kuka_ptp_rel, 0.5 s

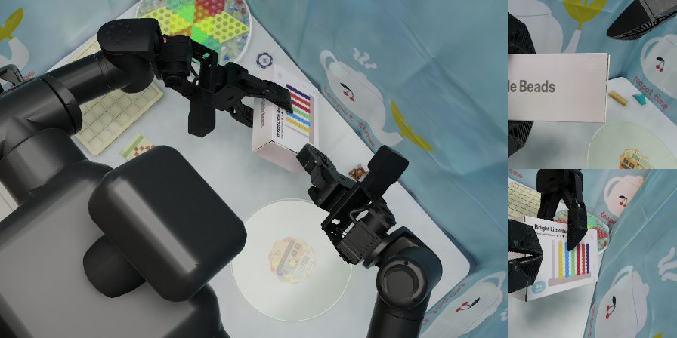R joints -14 -36 24 -119 -107 63 -36, 339 0 308, 21 70 -68, 41 -70 -59, 0. L joints 17 30 -4 -110 -42 -29 -45, 359 91 227, 41 -71 -58, -66 21 -72, 57. Camera 124 -100 1465, 10 12 -99, 77 -64 0

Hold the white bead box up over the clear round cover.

R: PTP_REL {A1 -0.45, A2 1.61, A3 1.29, A4 1.41, A5 2.56, A6 -0.17, A7 1.07}
L: PTP_REL {A1 -0.05, A2 0.00, A3 0.03, A4 0.07, A5 0.04, A6 -0.02, A7 0.05}
L: GRIP(16.6)
